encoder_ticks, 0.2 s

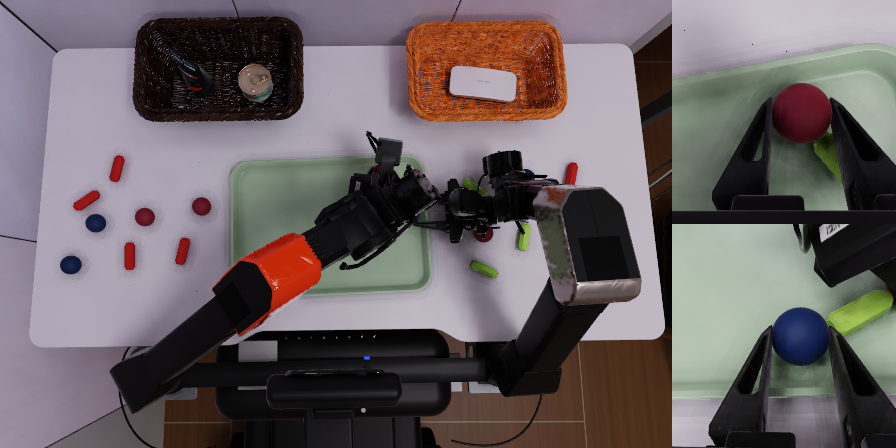R joints 4 122 -50 13 72 -87, 289 -158 29, 1 96 -27, 100 -1 0, 34. L joints -57 147 -127 37 31 -40, 371 -100 29, 67 -11 -74, -17 -99 -1, 35. Camera 145 -2 874, 15 -1 -99, -2 -100 0
2094,3440,1477,2197,2862,1063,34,1400,3719,600,2466,2405,1596,35

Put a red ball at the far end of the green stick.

2094,3440,1477,2197,2862,1063,0,1398,3719,596,2469,2406,1594,50
